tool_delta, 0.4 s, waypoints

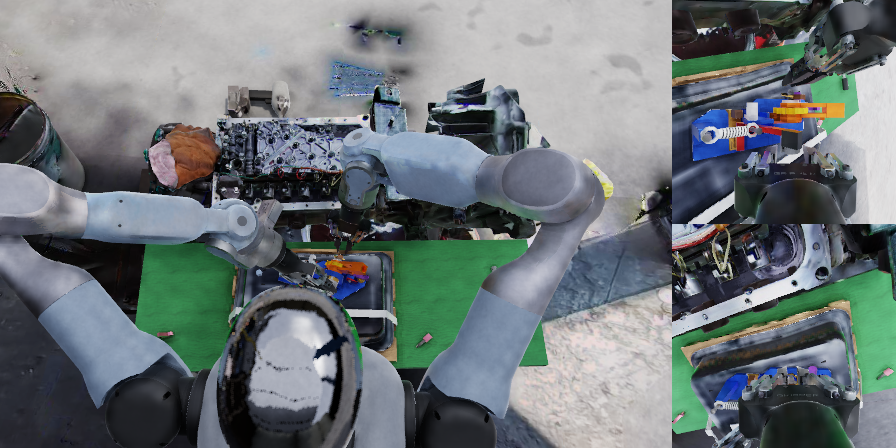R 28 1097 392, -13 95 -28, 95 4 -30, 15. L -6 1092 299, 59 78 -20, 74 -63 -24, 39. Camera 1726, 1 92 38, 100 -1 0

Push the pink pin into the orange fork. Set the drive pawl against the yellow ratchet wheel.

R506507468501502516499 L500498466498500504501
